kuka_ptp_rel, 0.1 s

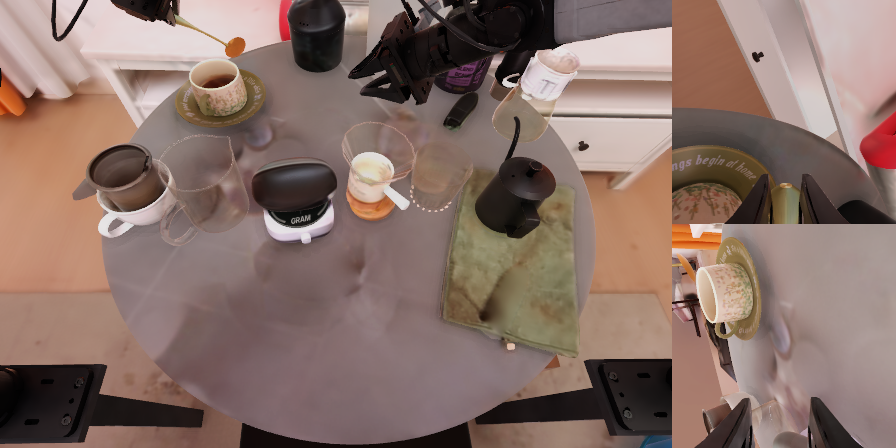R joints 34 119 86 -9 -25 66, 418 -28 129, 32 73 -60, -18 -57 -80, 29. L joints -13 142 140 -59 -8 -79, 582 295 134, 50 3 -87, 81 -38 45, 16. Camera -32 19 460, 51 -1 -86, -1 -100 1

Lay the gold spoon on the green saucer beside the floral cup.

R: GRIP(27.6)
L: PTP_REL {A1 0.35, A2 0.02, A3 -0.46, A4 0.20, A5 0.71, A6 -1.42}
L: GRIP(0.6)
